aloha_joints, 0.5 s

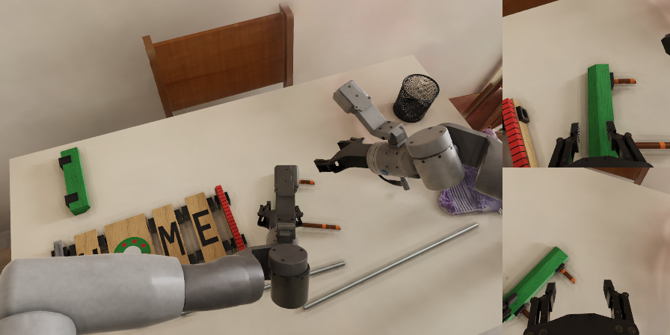R joints 82 78 -98 -114 96 33 -20, 483 -281 151, 63 20 -75, 33 -94 3, 61. L joints -80 -3 116 -89 -119 -11 62, 444 -156 68, 72 -28 -64, -36 -93 1, 35. Camera 121 20 811, 50 -18 -85, -33 -94 0
[-1.401, -0.049, 2.025, -1.553, -2.082, -0.198, 1.089, 0.49, 1.428, 1.369, -1.717, -1.986, 1.675, 0.583, -0.355, 0.84]

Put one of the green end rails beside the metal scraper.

[-1.359, -0.048, 1.998, -1.532, -2.017, -0.156, 1.082, 0.50, 1.429, 1.375, -1.709, -1.973, 1.731, 0.592, -0.391, 0.84]
